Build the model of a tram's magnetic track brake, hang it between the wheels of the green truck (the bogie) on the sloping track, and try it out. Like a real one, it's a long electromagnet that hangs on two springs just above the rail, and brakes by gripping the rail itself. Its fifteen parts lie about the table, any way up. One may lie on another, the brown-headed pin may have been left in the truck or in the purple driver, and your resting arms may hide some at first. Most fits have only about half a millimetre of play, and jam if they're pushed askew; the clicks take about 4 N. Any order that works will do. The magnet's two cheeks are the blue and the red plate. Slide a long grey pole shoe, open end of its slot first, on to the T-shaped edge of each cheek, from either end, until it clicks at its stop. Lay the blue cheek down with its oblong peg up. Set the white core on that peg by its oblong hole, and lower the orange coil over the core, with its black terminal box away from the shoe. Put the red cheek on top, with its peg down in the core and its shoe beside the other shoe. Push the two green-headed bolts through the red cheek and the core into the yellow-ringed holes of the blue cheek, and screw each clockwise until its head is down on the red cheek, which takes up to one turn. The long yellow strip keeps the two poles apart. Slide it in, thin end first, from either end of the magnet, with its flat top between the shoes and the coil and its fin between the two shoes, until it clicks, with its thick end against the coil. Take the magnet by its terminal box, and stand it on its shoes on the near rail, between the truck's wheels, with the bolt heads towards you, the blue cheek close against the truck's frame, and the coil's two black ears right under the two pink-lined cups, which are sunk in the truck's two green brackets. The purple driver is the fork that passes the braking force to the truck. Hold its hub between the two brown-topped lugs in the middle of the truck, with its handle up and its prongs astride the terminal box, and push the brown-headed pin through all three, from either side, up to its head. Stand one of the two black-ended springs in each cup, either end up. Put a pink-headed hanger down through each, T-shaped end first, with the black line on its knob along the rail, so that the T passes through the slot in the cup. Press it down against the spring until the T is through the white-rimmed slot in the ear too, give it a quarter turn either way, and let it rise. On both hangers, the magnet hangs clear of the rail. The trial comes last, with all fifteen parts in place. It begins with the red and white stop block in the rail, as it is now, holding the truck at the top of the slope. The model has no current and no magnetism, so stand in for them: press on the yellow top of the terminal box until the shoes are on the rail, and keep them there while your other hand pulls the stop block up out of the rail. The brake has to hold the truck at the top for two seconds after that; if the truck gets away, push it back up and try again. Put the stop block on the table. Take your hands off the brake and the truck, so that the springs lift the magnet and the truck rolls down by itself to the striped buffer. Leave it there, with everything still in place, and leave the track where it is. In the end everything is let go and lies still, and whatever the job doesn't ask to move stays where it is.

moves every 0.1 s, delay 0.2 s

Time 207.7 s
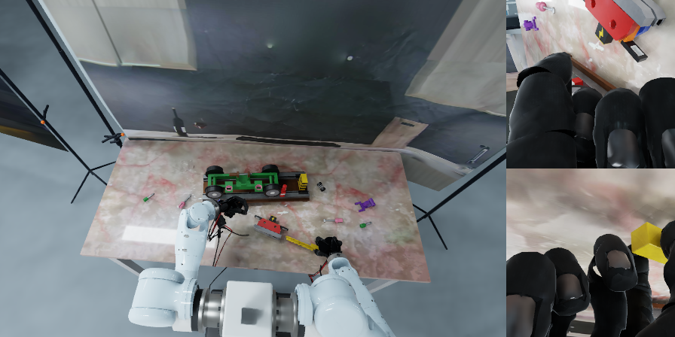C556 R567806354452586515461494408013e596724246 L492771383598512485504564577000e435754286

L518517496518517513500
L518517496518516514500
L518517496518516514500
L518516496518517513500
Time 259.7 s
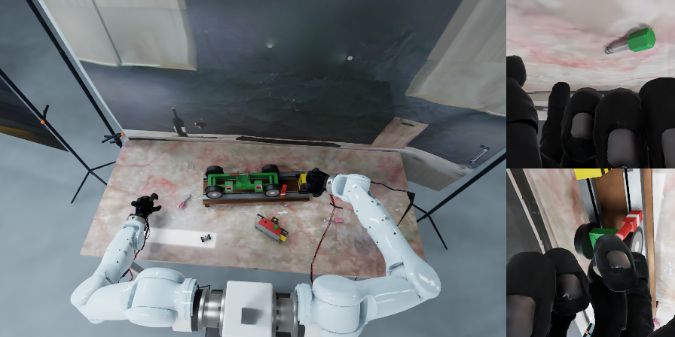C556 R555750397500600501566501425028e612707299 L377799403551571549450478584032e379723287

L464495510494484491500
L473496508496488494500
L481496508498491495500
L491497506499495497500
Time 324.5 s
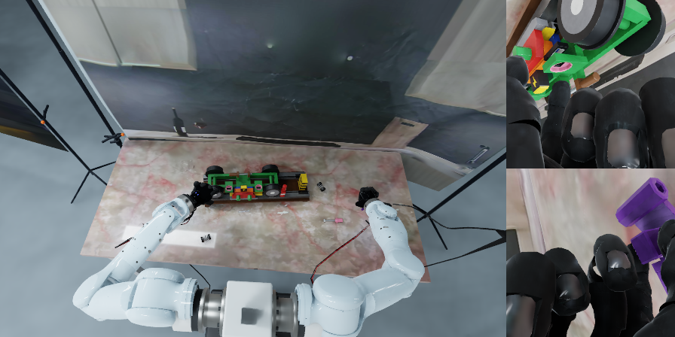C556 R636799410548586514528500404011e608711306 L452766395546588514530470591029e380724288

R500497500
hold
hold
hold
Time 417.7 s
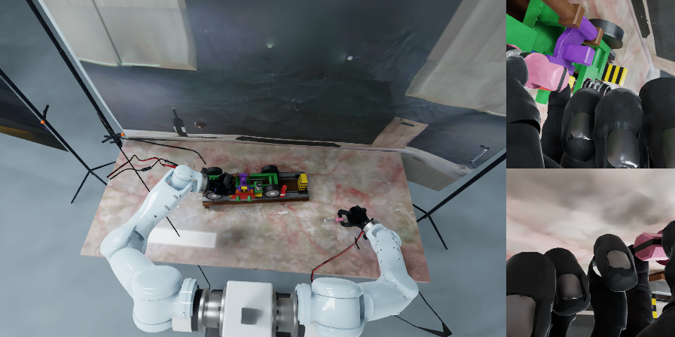C556 R600806389441580505499506400014e605722295 L468767411515588544599490487030e391719324

R498486499
R498494500
hold
hold
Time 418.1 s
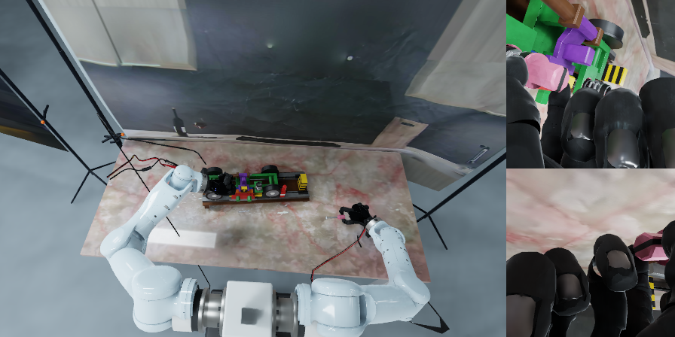C556 R600799389441580506499506400014e609718292 L468767411515588544599490487030e391719324

hold
R491495502503496497490 L499491498
R482490504506493495490 L499483496
R470484506510488493490 L500479491501501498500
R462481507513485490490 L502480484501502496500
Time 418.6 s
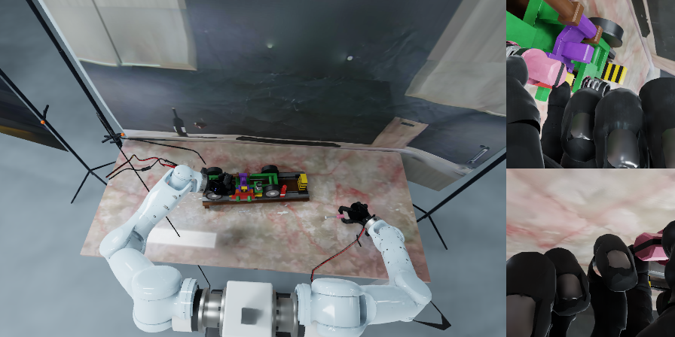C556 R598797390443582506503509400014e610717291 L468765410515589544599490487030e390718323

R455476510515483489490 L506506480500504493500
R451474511516482488490 L510530479499506490500
R450473511517481488490 L511545478498506489500
R451472511516481488490 L511546480498505489500
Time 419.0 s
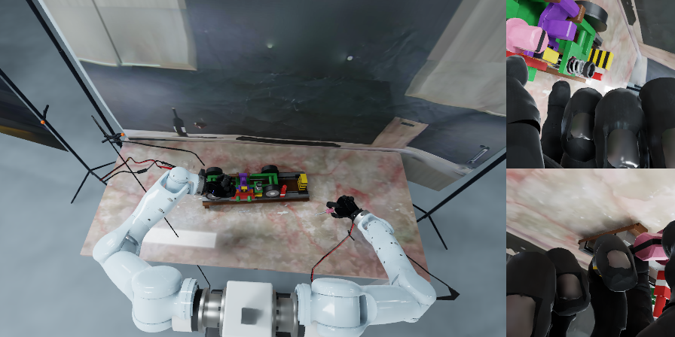C556 R582789394456589511527525407014e611714291 L470762404525586544597481482030e388718320

R451472512516482488490 L509540483498504491500
R450472512517481488490 L508534486498504493500
R450473511517481488490 L506524490499503495500
R451472512517482488490 L504518493499501497500
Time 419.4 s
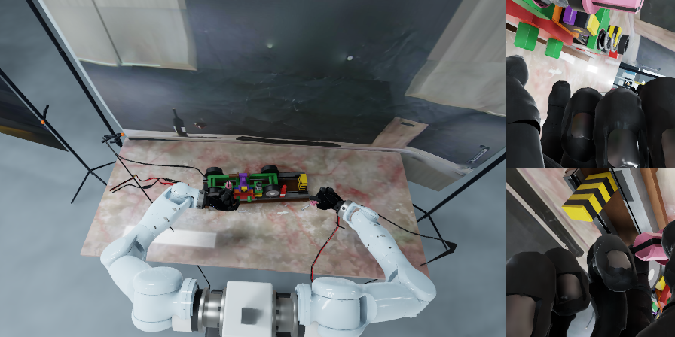C556 R563778399470593522557536426014e611713294 L474778397540582540591467475030e391725317

R451472512516482488490 L502509496
R451472512516481488490 L502503498
R451472511517481488490
R451473511517481488490
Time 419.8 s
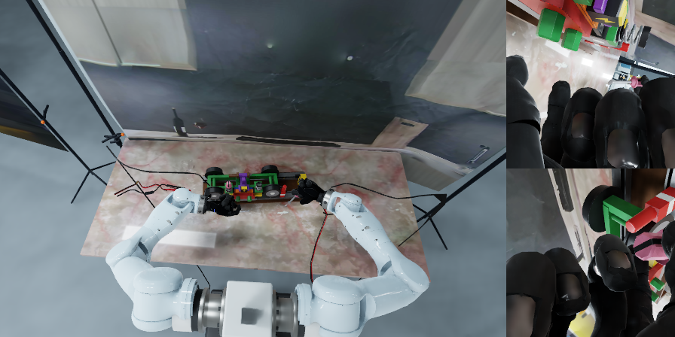C556 R543768404480590538581537454014e608714302 L475784395544581538590464474030e393728317

R451473511516481487490
R452472511516482487490
R452472511516482488490e478499531
R452473511516481488490e476496533
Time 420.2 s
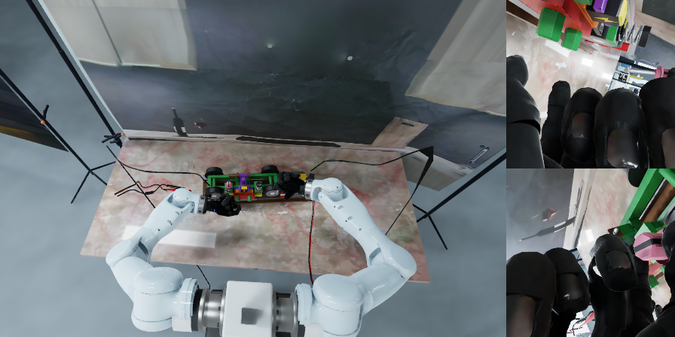C556 R524757410485583554596526486014e603714313 L475784395544581538590464474030e393728317

R459478510514484490490
R467485509512487491490
R481500505506493494490
R492511502502498498490
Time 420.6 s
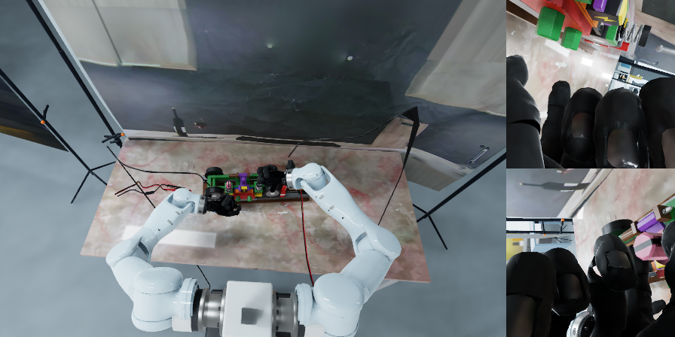C556 R506748414483572567598509515014e594713325 L475784394544581538589463474030e394728317

R500511501
R500506500
hold
hold
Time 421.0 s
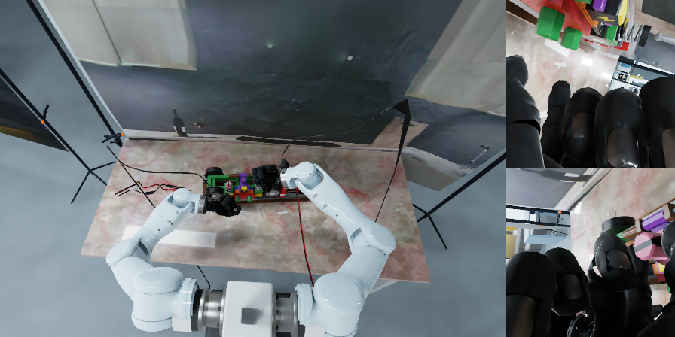C556 R502750415483570569598505519014e592712328 L475784394544581538589463474030e394728317

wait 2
R500502499499502500490
R500502499498505500490
R500502498498506501490
R500501499498506501490
R500504499498503501490
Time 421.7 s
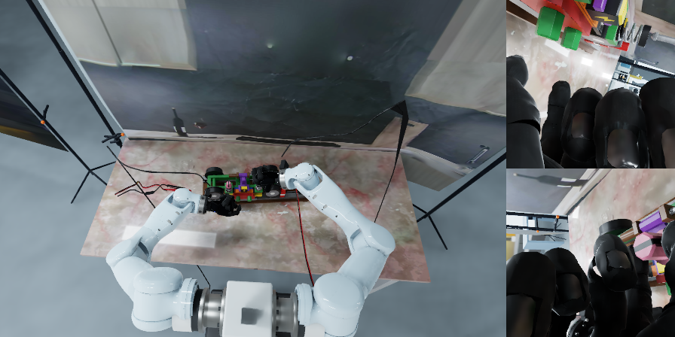C556 R502750415486571569599506514014e591713328 L475784394544581538589463474030e394728317

R500505499
R500507499
R499507499
R499508499
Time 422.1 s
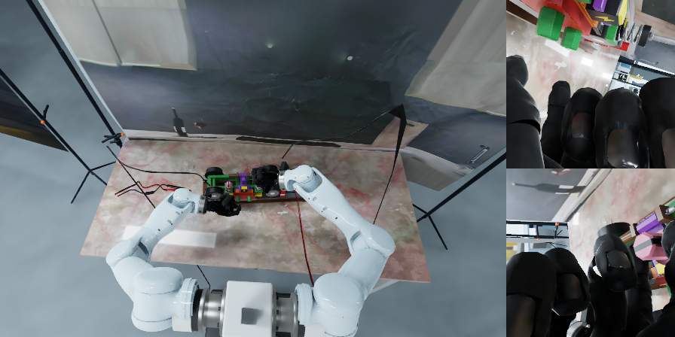C556 R502752415488572568599507510014e592714327 L475784394544581538589463474030e394728317

R500508500
R500507500
R500507499
R499508499
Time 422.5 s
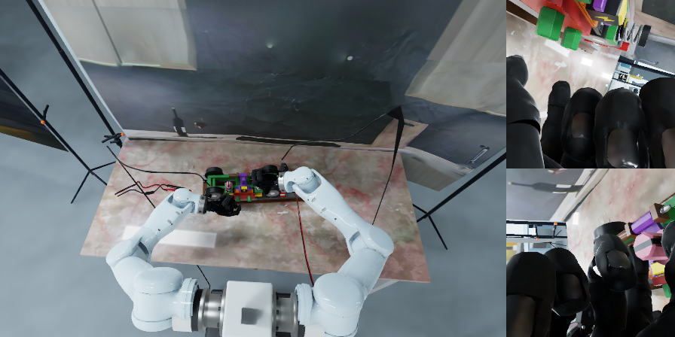C556 R502755415488572568599507510014e591715326 L475784394544581538589463474030e394728317

R500508499
R500507500
R500507500
R500507499
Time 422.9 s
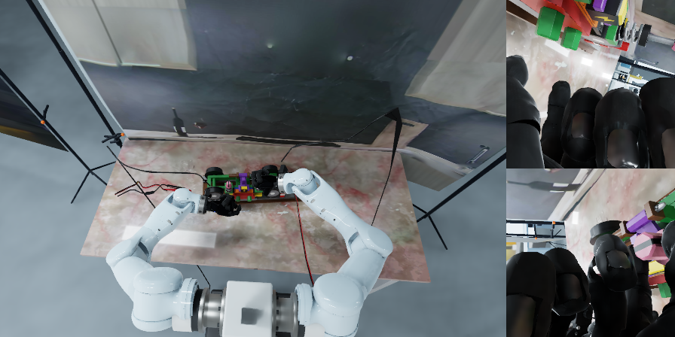C556 R502757415488572568599507510014e591716326 L475784394544581538589463474030e394728317

R500508499
R500508500
R499507500
R500507500
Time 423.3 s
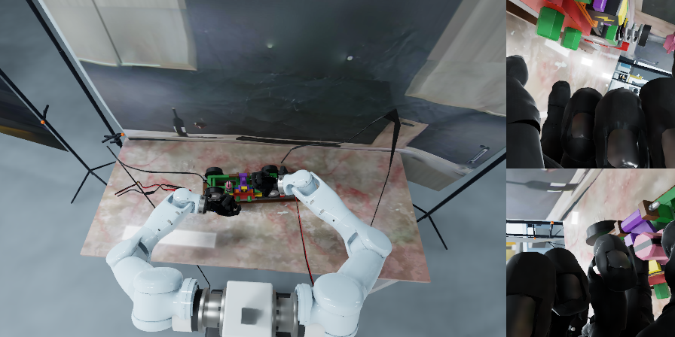C556 R502760415488572568599507510014e590717326 L475784394544581538589463474030e394728317

R500508500
R500508500
R499508499
R500508499
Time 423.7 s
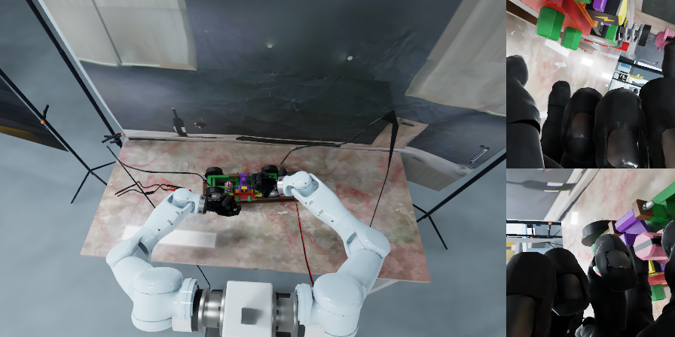C556 R502763415488572568599507510014e589718326 L475784394544581538589463474030e394728317

R500509499
R501511499
R500511499
R499508499
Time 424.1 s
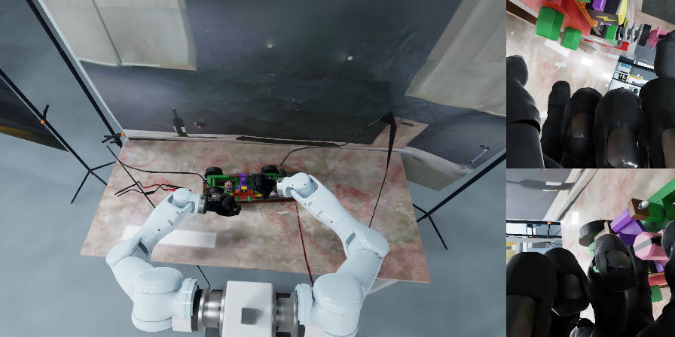C556 R502765415488572568599507510014e589719326 L475784394544581538589463474030e394728317

R500508499
R500509499
R500509499
R500510499
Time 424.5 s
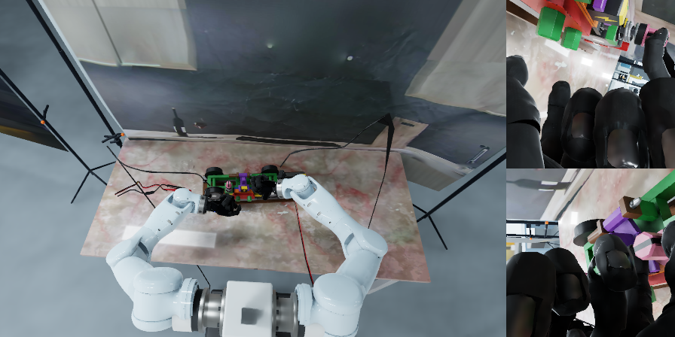C556 R501768415488572568599507510014e588720326 L475784394544581538589463474030e394728317

R500511498
R500507498
R501505499
R501503499
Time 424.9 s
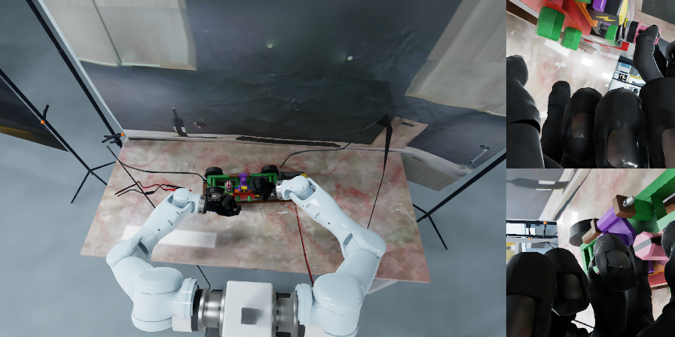C556 R501771415488572568599507510014e587720326 L475784394544581538589463474030e394728317

R501503498
R501503498
R501503499
R501503499
R501503499
R501503498
R501502498
R500502499
R500502499
R501502499
R501502499
R500502499
R500502499
R501502499
R501502499
R501502499
R501502499
R500502499
R500502499
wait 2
R500501499500506499490
R500501499499511499490
R501500499499519500490
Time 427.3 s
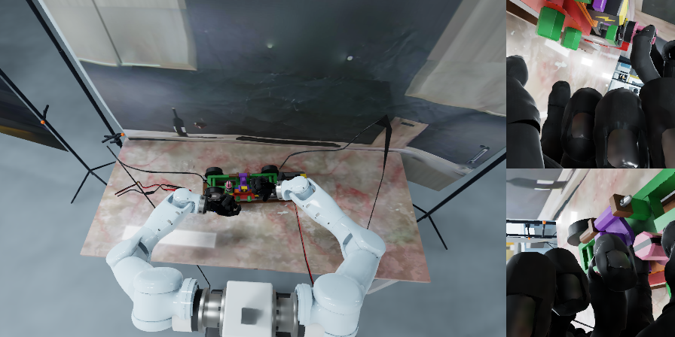C556 R501771415488572568599507510014e587721326 L475784394544581538589463474030e394728317

R501500499499526500490
R500500498498531500490
R500500498498534500490
R500500498498536501490
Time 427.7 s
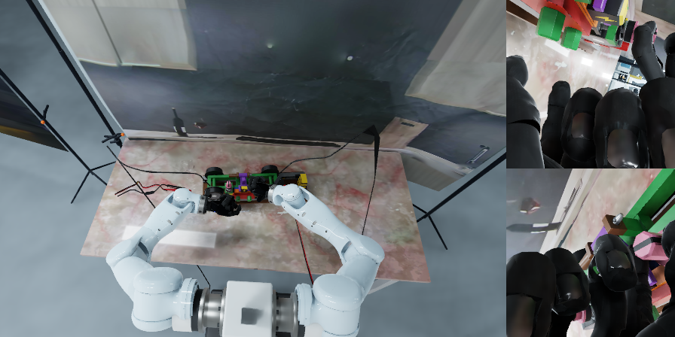C556 R501771416507573568598506483014e587725322 L475784394544581538589463474030e394728317

R500501498498538501490
R500501499497538501490
R500502499497538501490
R500502499497536501490
